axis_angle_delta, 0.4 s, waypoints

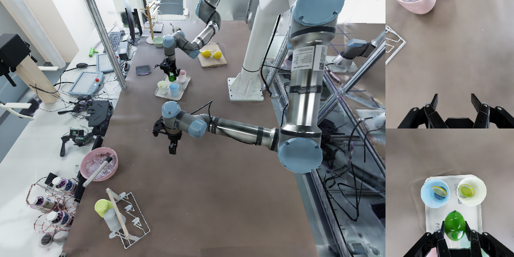R 582 -25 91, 0 0 -100, 94 -34 0, 52. L 498 635 161, 0 0 -100, -18 -98 0, 87. Camera 400 1125 1028, 1 -58 -82, -100 -2 0

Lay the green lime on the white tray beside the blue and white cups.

right position: 0.0 0.0 -3.7; rotation: -0.86 0.24 -0.45 0.1; gripper: 1.2
left gripper: 8.8
